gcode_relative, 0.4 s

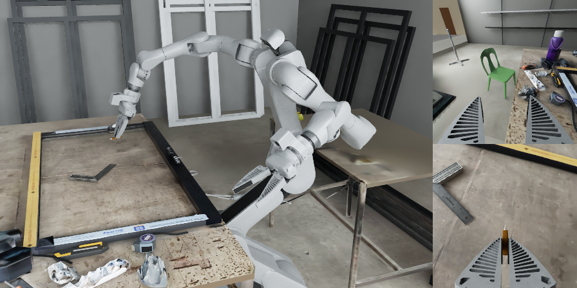R 493 -475 107, 38 4 -93, 37 -92 11, 12. L 100 584 258, 81 36 -47, 41 -91 0, 93. Base. Camera 392 1693 832, -17 -92 -34, -98 18 0

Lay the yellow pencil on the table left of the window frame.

T1 G91 G1 X33.0 Y214.0 Z-13.6 A-2.5 B2.2 C20.0 S0.0
T2 G91 G1 X0.0 Y0.0 Z0.0 A0.0 B0.0 C0.0 S95.0
M100 (base) 0.0 0.2 0.2
